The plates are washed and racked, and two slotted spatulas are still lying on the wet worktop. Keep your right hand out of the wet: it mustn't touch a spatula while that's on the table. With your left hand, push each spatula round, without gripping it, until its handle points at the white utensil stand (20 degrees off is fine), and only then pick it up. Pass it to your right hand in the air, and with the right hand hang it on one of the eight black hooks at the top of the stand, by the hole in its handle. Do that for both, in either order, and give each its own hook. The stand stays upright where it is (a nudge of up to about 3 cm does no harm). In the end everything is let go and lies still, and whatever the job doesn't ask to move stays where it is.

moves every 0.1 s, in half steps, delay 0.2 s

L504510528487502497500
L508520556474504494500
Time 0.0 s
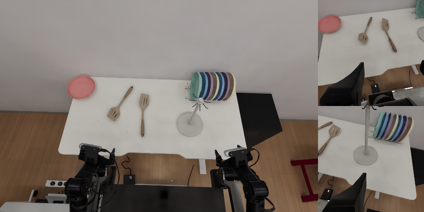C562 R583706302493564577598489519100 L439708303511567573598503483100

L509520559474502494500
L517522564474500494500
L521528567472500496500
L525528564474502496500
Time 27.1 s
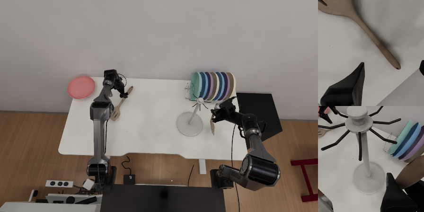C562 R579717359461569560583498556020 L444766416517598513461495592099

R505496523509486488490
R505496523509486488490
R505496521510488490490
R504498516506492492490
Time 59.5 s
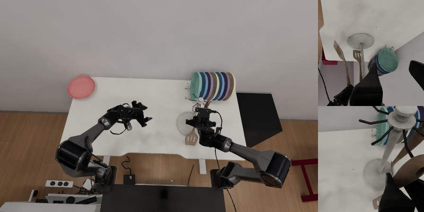C562 R557717348507573568600500490023 L491721353558574534460489591059

R499500506
R499500506
R500500508
R500500510
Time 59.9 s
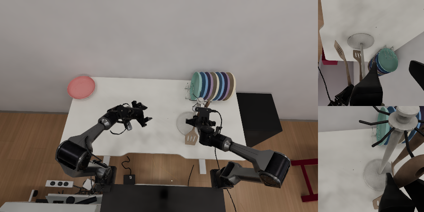C562 R557717348507573568599500490023 L491721353558574534460489591059

R500500508
R499498506
R499496504
R499496504
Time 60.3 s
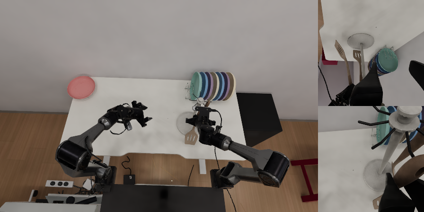C562 R557718349507573568599500490023 L491721353558574534460489591059

R498496502
R498496502
hold
hold
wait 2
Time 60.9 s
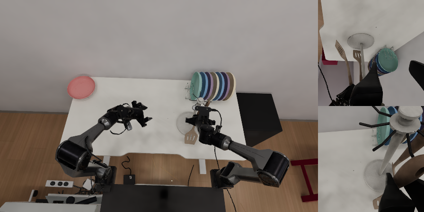C562 R557717349507573568599501490023 L491721353558574534460489591059

hold
R501502504
R502504510
R503504514502502500490
R501504514
R502502516510500498490
R500502518514500499490
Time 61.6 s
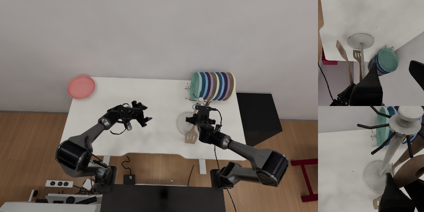C562 R557718351507573568599500489023 L491721353558574534460489591059

R502504518516500498490
R504510516516500498490
R502510508510500498490
R500508502
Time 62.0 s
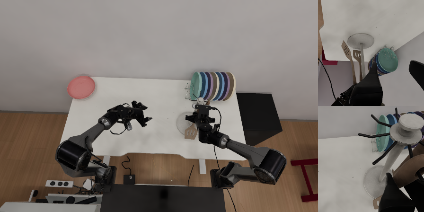C562 R557718355508567574599501489023 L491721353558574534460489591059

R502506498502498498523
R503508495500498498523
R503508495500498498519
R503508493
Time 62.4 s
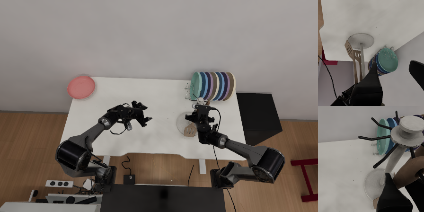C562 R557718356507565576599501489044 L491721353558574534460489591059

R503508493
R503504495
hold
R498484480
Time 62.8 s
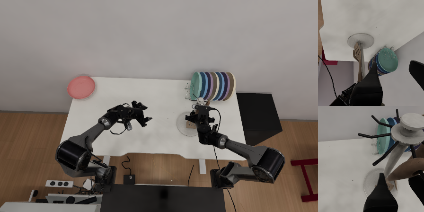C562 R558719355508565575599500489045 L491721353558574534460489591059

R496468462
R498456447500502500505
R505452441500504498505
R507466459
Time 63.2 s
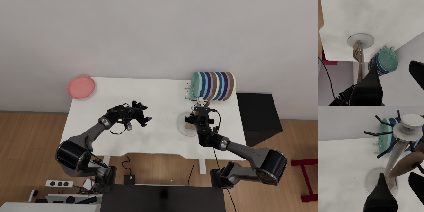C562 R556714349506565576600501492048 L491721353558574534460489591059

R508478480
R505488495
R504490499
R502490502
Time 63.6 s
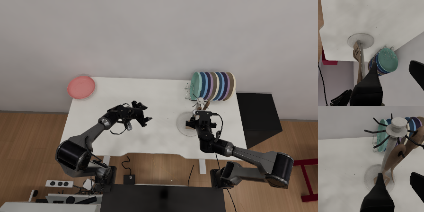C562 R556712346507565576600499491050 L491721353558574534460489591059

R502490502
R502492502
R502496500
hold
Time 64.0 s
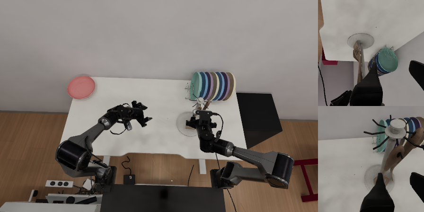C562 R556711346507565576600500490050 L491721353558574534460489591059

hold
hold
hold
hold
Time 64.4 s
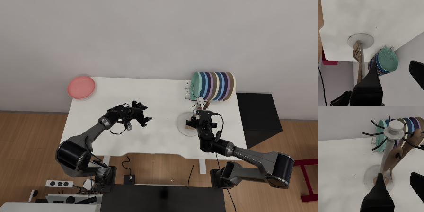C562 R557711346508565576599500490050 L491721353558574534460489591059

hold
hold
hold
hold
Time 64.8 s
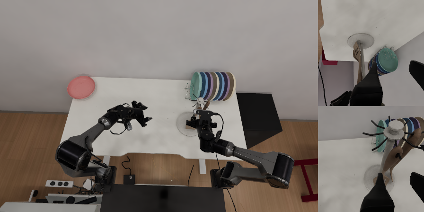C562 R556711346508565576599500490050 L491721353558574534460489591059

hold
hold
hold
hold
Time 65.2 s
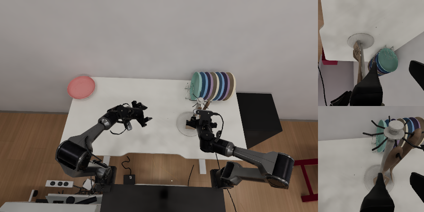C562 R556711346508565576599500490050 L491721353558574534460489591059

hold
hold
hold
hold
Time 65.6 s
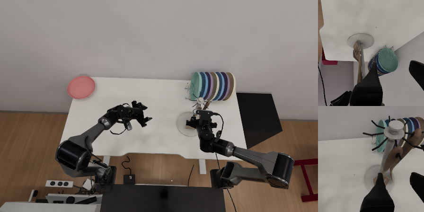C562 R556711346508565576599500490050 L491721353558574534460489591059

done
